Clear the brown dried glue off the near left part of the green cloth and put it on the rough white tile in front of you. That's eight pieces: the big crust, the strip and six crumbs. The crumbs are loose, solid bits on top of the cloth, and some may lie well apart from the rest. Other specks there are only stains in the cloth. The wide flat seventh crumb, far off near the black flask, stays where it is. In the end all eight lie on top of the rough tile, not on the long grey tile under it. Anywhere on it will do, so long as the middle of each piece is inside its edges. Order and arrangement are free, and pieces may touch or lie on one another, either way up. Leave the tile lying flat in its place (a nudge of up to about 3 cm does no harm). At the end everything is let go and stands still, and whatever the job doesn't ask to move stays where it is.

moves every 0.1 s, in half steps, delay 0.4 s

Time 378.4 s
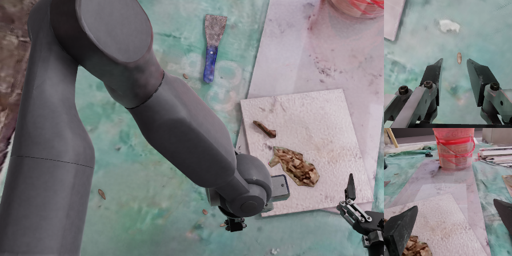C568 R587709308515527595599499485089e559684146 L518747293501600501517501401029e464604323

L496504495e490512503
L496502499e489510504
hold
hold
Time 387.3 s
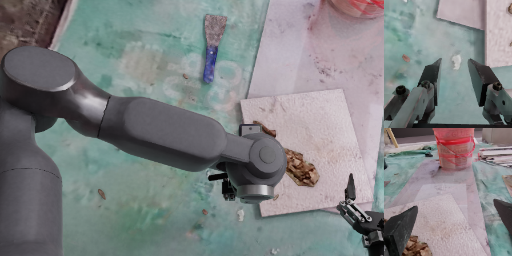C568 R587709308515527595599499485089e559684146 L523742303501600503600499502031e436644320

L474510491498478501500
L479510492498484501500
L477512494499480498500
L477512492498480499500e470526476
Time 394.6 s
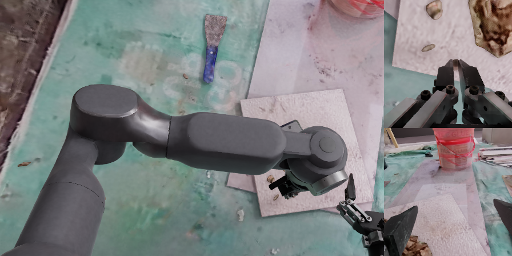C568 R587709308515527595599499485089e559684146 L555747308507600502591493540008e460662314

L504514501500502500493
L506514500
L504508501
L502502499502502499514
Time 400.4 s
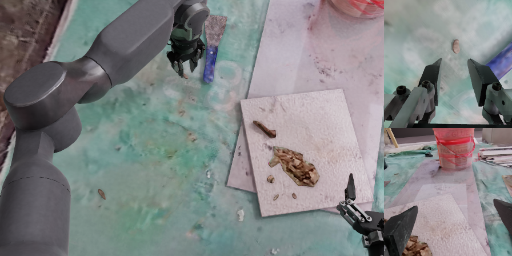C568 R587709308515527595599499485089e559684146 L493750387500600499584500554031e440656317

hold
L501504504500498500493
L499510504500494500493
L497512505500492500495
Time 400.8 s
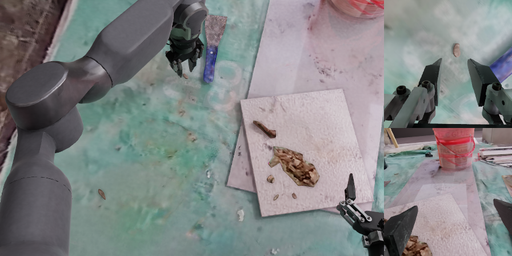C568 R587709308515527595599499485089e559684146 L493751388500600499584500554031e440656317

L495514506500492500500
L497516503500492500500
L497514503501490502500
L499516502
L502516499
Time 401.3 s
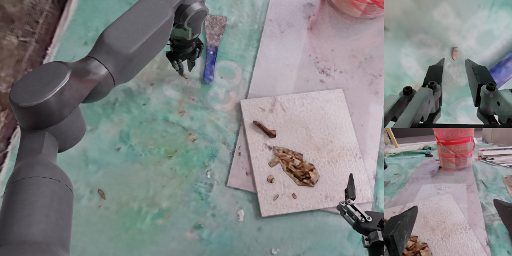C568 R587709308515527595599499485089e559684146 L493752389500600499582500557025e442656317

L499514498
L498512499
L499510498
L497512497e506514494
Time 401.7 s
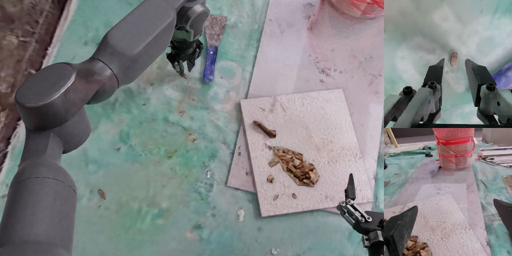C568 R587709308515527595599499485089e559684146 L493754390500600500579500561025e443657317

L499512496e506514494
L503510495
L500500500
hold
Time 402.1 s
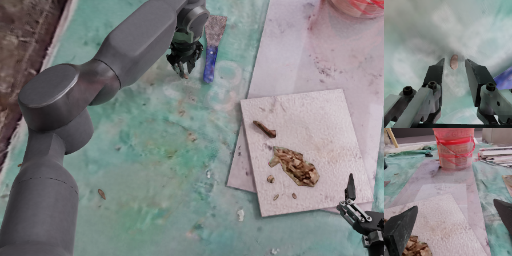C568 R587709308515527595599499485089e559684146 L492756390499600500579501561025e444657317

hold
hold
L500504500
L500506500
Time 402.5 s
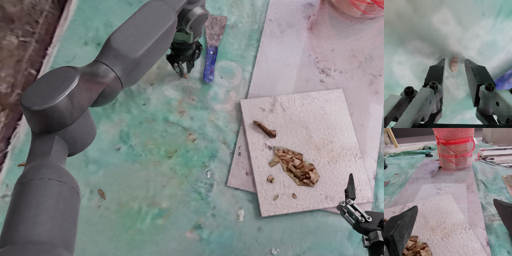C568 R587709308515527595599499485089e559684146 L492756390499600500579501561024e445658316

L499506498500500500491
L499508498502500499491
L499508498500500500478
L497508497500500500483
L497506497500500500491
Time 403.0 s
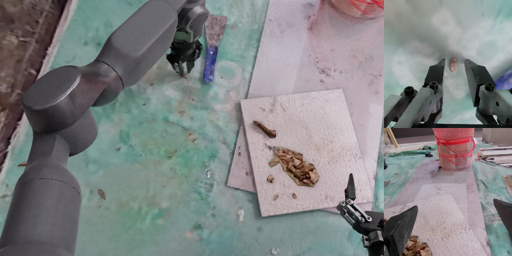C568 R587709308515527595599499485089e559684146 L493756391500600500579500561022e446658316

L499506498500500500493
L499506498500500500493
L499506498500500500493
L499506496
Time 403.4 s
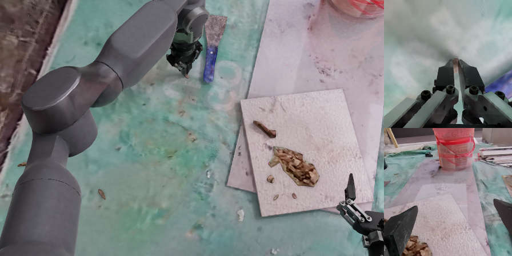C568 R587709308515527595599499485089e559684146 L493757391500600500579500561008e445659316

L499506496
L499506498
L499506498
L503486495500502500493
L506466492500504500493
L523450485500510500493
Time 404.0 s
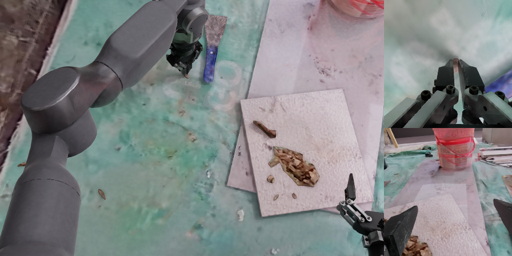C568 R587709308515527595599499485089e559684146 L493757391500600500579500561008e445659316

L541442483500514500493
L556450477502514499493
L556458472501514498493
L558468465499516498493
L559474467500514500493
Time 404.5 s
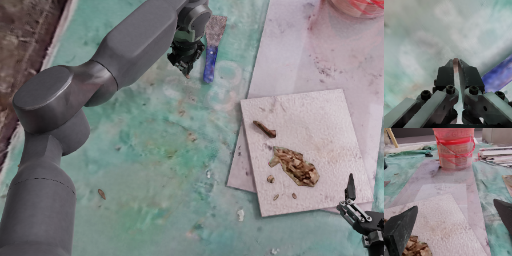C568 R587709308515527595599499485089e559684146 L494751388499600499582502557008e443658316

L565480466502514499493
L562484464502514499493
L560490463500514500493
L559494461500516500493
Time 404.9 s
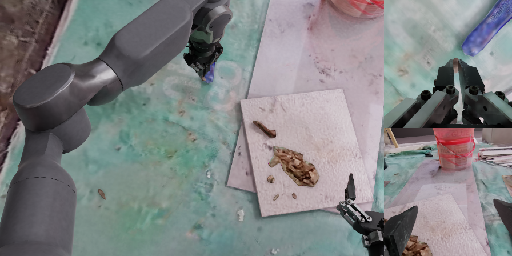C568 R587709308515527595599499485089e559684146 L505744382499600499587501549008e444657317

L559498461500516500493
L558502463500514500493e531492505
L557510462501514502493e533492505
L551510470501514502493
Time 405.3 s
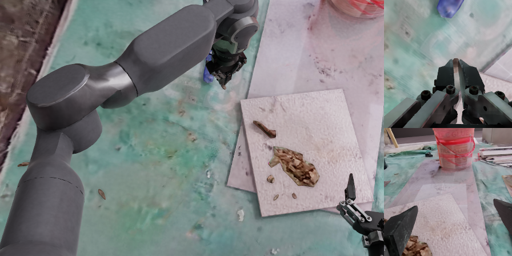C568 R587709308515527595599499485089e559684146 L518742374499600500591501541008e448657317

L534506481500508500493
L523512487500506500493
L521518487500506500493
L526520482500508500493
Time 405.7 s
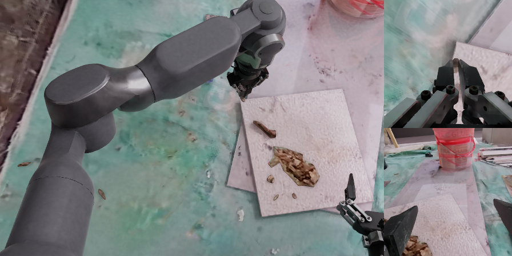C568 R587709308515527595599499485089e559684146 L530743366499600499595501531008e454657317

L519516486e515494502
L508508493e507488504
L504506501502504501493
L505510503
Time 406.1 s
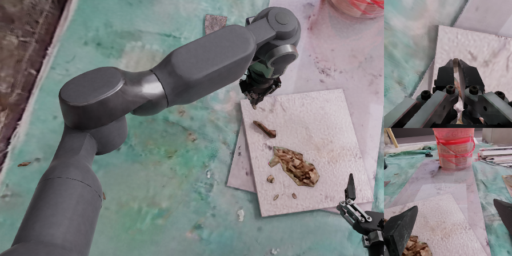C568 R587709308515527595599499485089e559684146 L536746363500600499597501526008e459658317

L506514498
L503514497
L503514497498502501493
L503514497
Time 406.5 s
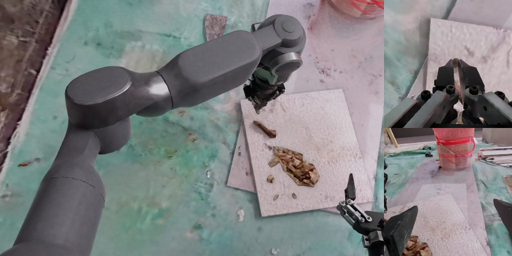C568 R587709308515527595599499485089e559684146 L538748361499600500597501524008e461657317

L501510498500502500493
L499506498500502500514
L500502500500502500514
L500500500501500502511
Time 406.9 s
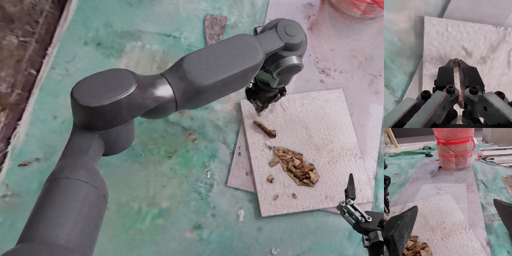C568 R587709308515527595599499485089e559684146 L539751361499600499597501523008e462658317

L500500500501500502505
hold
hold
hold
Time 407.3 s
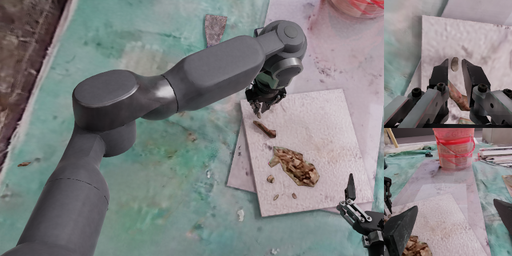C568 R587709308515527595599499485089e559684146 L539752361499600499598501522018e463658316

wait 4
L493482496
L488464493500498500500
L474458485501494498500
L463458476501492496500
L452470467499494498512
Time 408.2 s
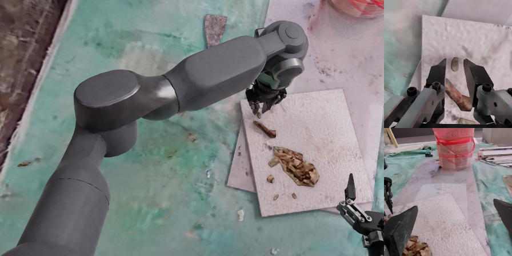C568 R587709308515527595599499485089e559684146 L539752360498600499598502522021e462658316

L453478462499496498512
L450486461499494496508
L447488462499494498500
L446490460498494499500e431486494
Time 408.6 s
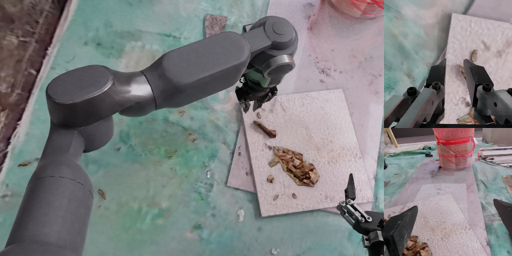C568 R587709308515527595599499485089e559684146 L531744358498600500596502527022e452657317

L450492459498494499500e433482491
L442494468502494499500
L445496464499494498500
L446500460499494498500
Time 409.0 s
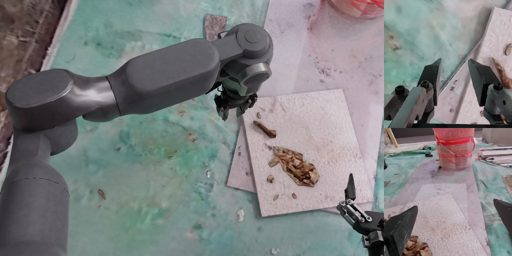C568 R587709308515527595599499485089e559684146 L519741351499600500595501532032e437656316

L447500462499494498500
L447500464499494498500
L447500464499494498500e440482476
L447500462499494498500e440480474
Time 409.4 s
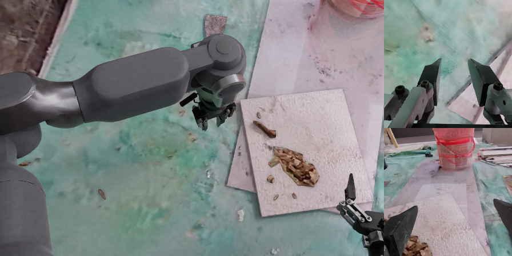C568 R587709308515527595599499485089e559684146 L507740345499600500593501537032e424654313

L443502463500494500500
L445504463499494498500
L444508461499494498500
L442508461498494499500
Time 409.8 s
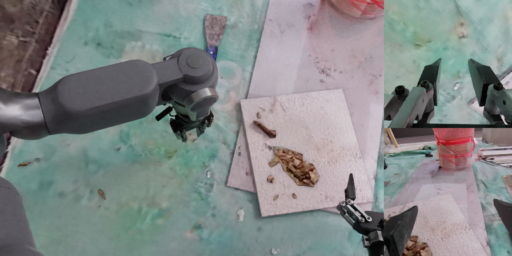C568 R587709308515527595599499485089e559684146 L495740338499600500591501542032e411652308

L445506463498494501500
L445506463500492500500
L445508463499494498500
L442512461499494498500
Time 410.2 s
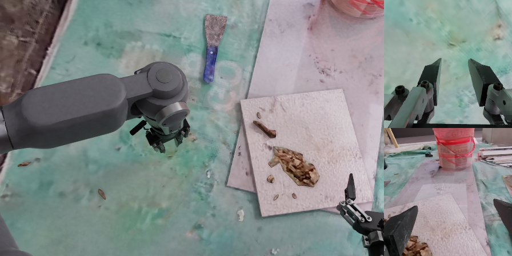C568 R587709308515527595599499485089e559684146 L483741332500600500589500546032e399648301

L444512461500492500500
L443512459498492501500
L445512463498494499500
L443514463498494499500
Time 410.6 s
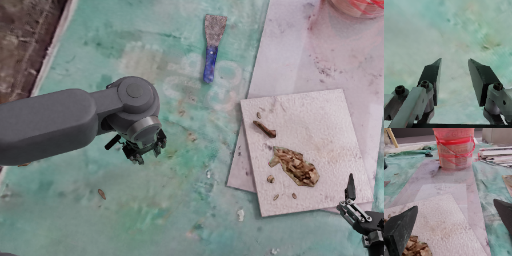C568 R587709308515527595599499485089e559684146 L471742326500600500586500551032e389644292

L447514462498494501500
L467508473
L475508478500496500500
L473510481
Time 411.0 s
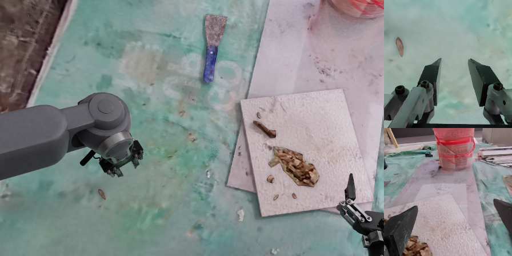C568 R587709308515527595599499485089e559684146 L459745320500600500583500555032e381639283

L468512478498496501500
L478510482
L488506487e492500481
L492506488499498498500e493502483
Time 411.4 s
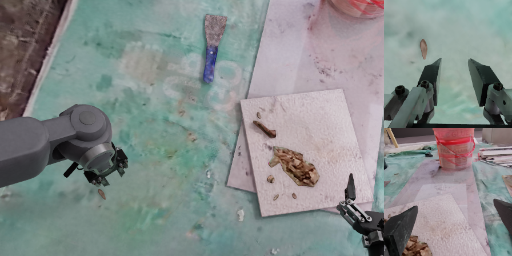C568 R587709308515527595599499485089e559684146 L450747315500600500581500558032e376635277

L491506492
L489508493
L490508495
L489510493
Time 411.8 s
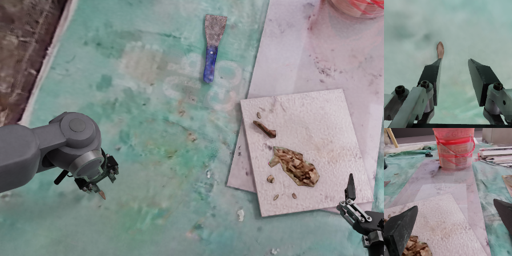C568 R587709308515527595599499485089e559684146 L447748312500600499580501559032e375633274

L487510491500498500500
L492506494
L496502495
L499502498
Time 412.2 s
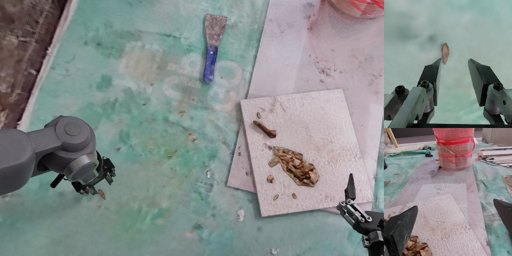C568 R587709308515527595599499485089e559684146 L445750311500600500580500560032e374632272

hold
L499506496498498501493
L497512497498498501493
L497514497498500501495
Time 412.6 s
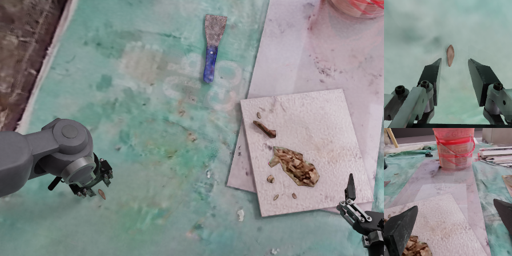C568 R587709308515527595599499485089e559684146 L444751311500600500580500560032e373632271

L496514495
L497514497
L499512496
L499512496
L501512498
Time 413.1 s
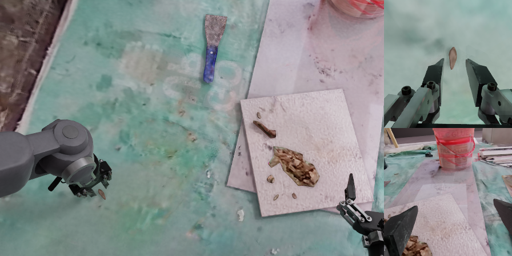C568 R587709308515527595599499485089e559684146 L443753310500600499579501561026e374633272

L501512498
L502508499
L499506498
L499506498
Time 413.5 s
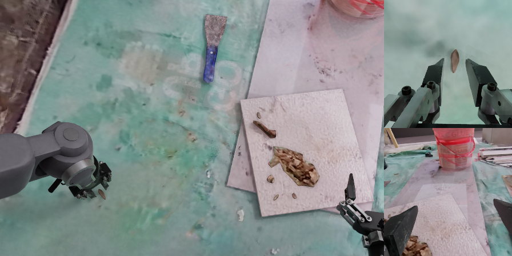C568 R587709308515527595599499485089e559684146 L442755310500600499579501561026e374633272

L501506498
L502504499
L500500500
hold
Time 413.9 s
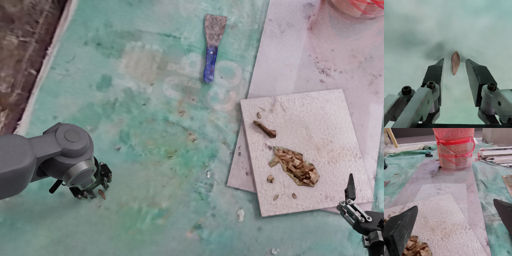C568 R587709308515527595599499485089e559684146 L442756310500600499579501561026e374634272

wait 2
L500502500
L500504500
L500504500500500500491
L500506500500500500491
L499506498500500500477
L499504496500500500481
L499504496498500501490
L499502498500500500491
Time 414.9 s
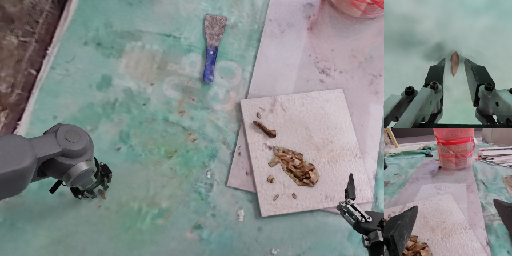C568 R587709308515527595599499485089e559684146 L443756310500600499580500561021e374634272

L499502498500500500491
L499502498500500500491
hold
hold
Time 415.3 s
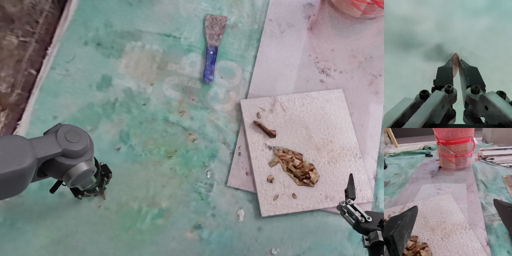C568 R587709308515527595599499485089e559684146 L442757310500600499580500560009e374634273

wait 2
L506484500
L511464503
L532450515
L547450525
L561458529503502495491
L564464531
L564468533
L567472534503502497491
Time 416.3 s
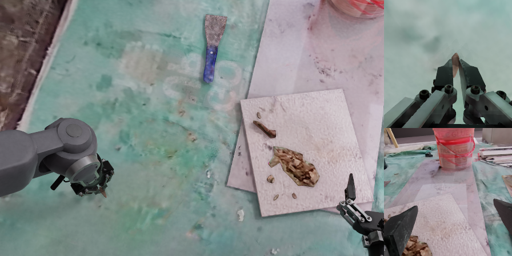C568 R587709308515527595599499485089e559684146 L445751311499600498579502561009e375634274

L565478535e533544534
L564480533e538546534
L566484532501502498491
L565486535
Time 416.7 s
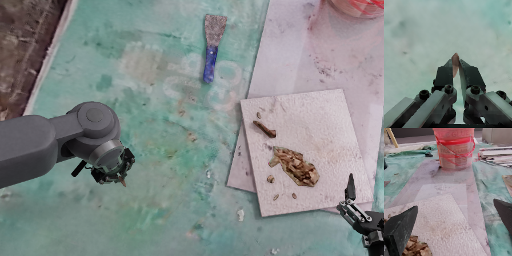C568 R587709308515527595599499485089e559684146 L458744316500600499580500560009e379640280

L564486537
L565486535503500497491
L565488535
L563490535
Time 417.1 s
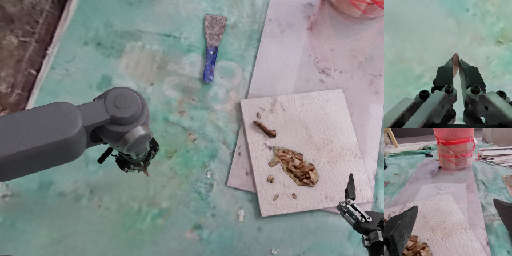C568 R587709308515527595599499485089e559684146 L472741322501600499581499558009e388649289

L565492535501500498491
L562494533
L562496533502502499491e555498542
L562496533e555494542
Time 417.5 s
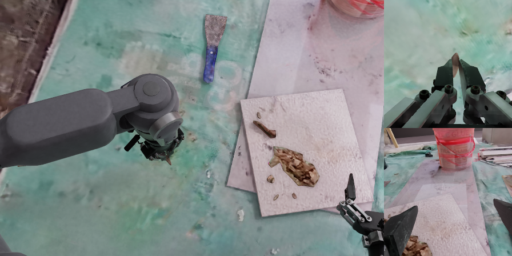C568 R587709308515527595599499485089e559684146 L484739327502600500582498558009e397653296

L562496533
L562500531501500498491
L562502531
L562502533
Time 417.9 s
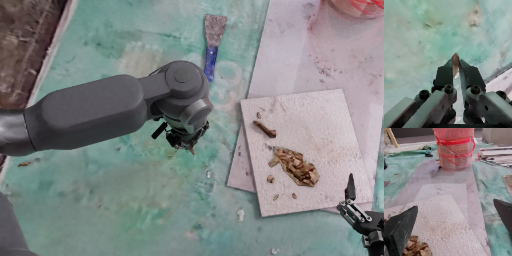C568 R587709308515527595599499485089e559684146 L499738334503600501582496557009e410656305

L564502533502502499491
L560504532e560494526
L560506532e559492522
L561506534502500499491
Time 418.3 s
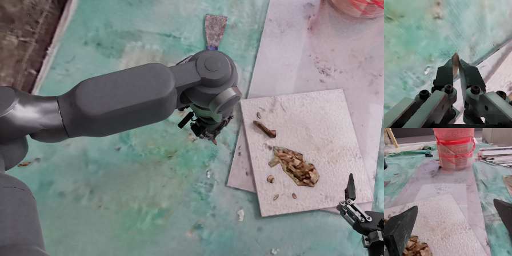C568 R587709308515527595599499485089e559684146 L511739339505600502582495556009e421657310

L562510531
L560514532501500498491
L560516532
L554518532
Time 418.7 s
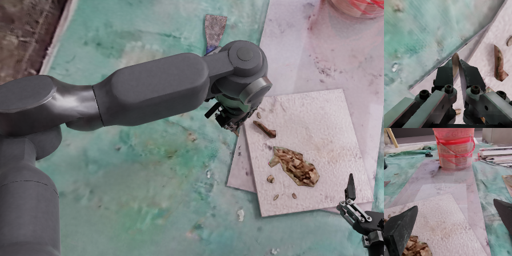C568 R587709308515527595599499485089e559684146 L524740345505600502583495555009e434658315

L534510521502500499491
L525512520
L529516518
L531516513
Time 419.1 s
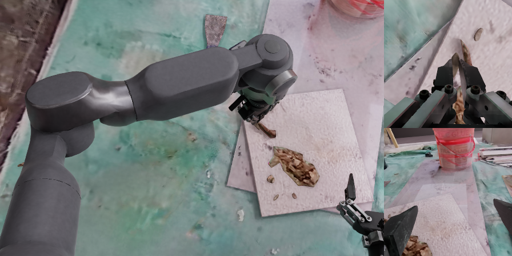C568 R587709308515527595599499485089e559684146 L537743350506600503584493555009e446659316

L521514514
L509506510
L506508506502502499491
L508510506
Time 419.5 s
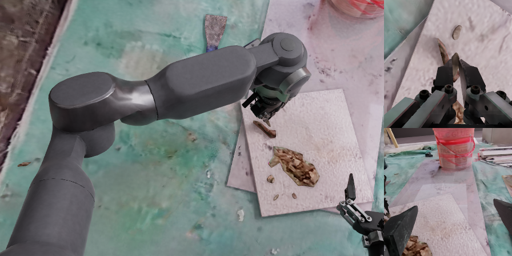C568 R587709308515527595599499485089e559684146 L543746353507600503584493554009e454659316

L507514504
L507516502
L504516501e510516491
L506514500e510516491
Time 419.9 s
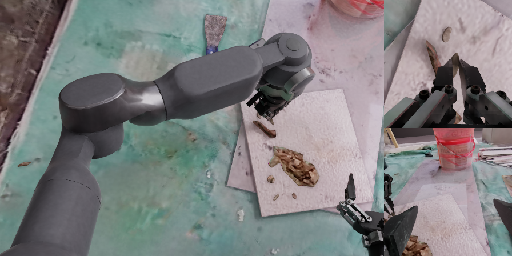C568 R587709308515527595599499485089e559684146 L545748355507600504584492554009e458660316

L508508498
L504502501499500498514
L502498501499500498514
L502498501499500498512
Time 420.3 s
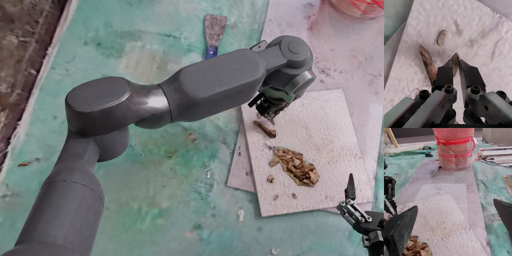C568 R587709308515527595599499485089e559684146 L546751356506600504584492553009e459661315

L502498501499498498505
L500500500
hold
hold
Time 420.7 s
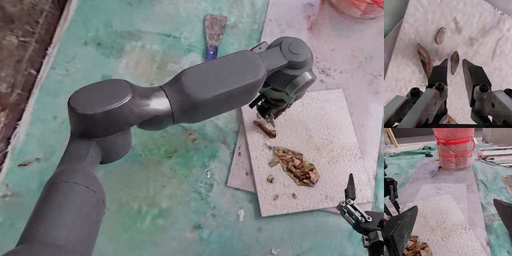C568 R587709308515527595599499485089e559684146 L547752355507600504584492553020e460662315

L504498499
hold
hold
hold
